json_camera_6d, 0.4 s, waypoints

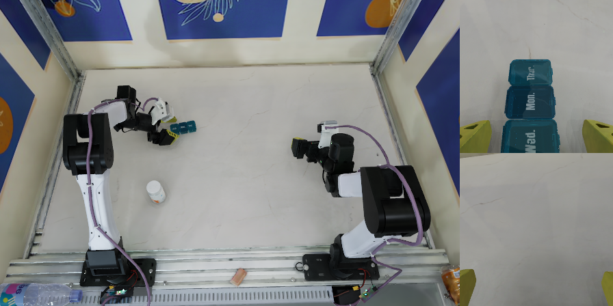R 261 -42 1049, -21 -51 83, 98 -5 21, 93. L -186 -83 1120, 82 14 55, 21 83 -51, 66. Camera 956, -2 -50 -86
{"right": {"position": [0.261, -0.042, 1.049], "rotation": [0.067, -0.857, -0.512, 0.975, -0.052, 0.214], "gripper": 0.093}, "left": {"position": [-0.186, -0.083, 1.120], "rotation": [0.533, -0.537, -0.653, 0.207, 0.832, -0.515], "gripper": 0.066}}

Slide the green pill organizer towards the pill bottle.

{"right": {"position": [0.261, -0.042, 1.048], "rotation": [0.067, -0.856, -0.512, 0.975, -0.052, 0.214], "gripper": 0.093}, "left": {"position": [-0.188, -0.081, 1.127], "rotation": [0.541, -0.539, -0.645, 0.224, 0.832, -0.507], "gripper": 0.065}}
